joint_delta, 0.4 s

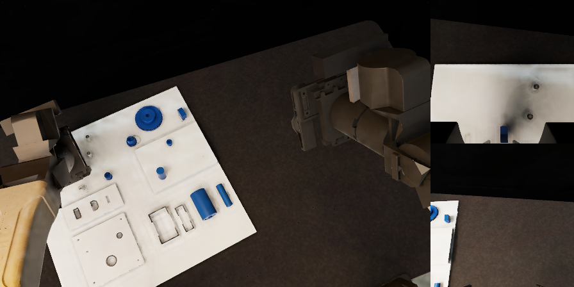R joints 1 71 70 -41 1 0, 333 -248 219, 74 0 -67, 0 -100 1, 73. L joints -10 119 90 -29 -7 -11, 479 182 44, 54 4 -84, 6 -100 -1, 26. Camera 162 16 756, 34 -16 -93, -40 -92 1

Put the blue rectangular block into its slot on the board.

L500527518503501488499
